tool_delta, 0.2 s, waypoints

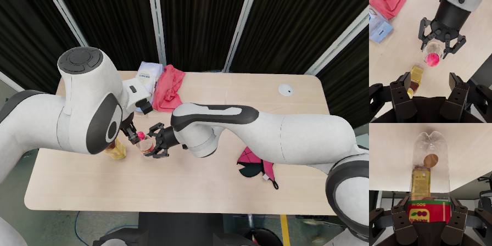R -142 774 218, -85 50 -16, 19 -1 -98, 58. L -163 587 216, 0 100 0, 55 0 -83, 61. Camera 902, 1 93 38, 100 -1 0

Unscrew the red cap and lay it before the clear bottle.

R503499502500500500460 L515506506500500500500
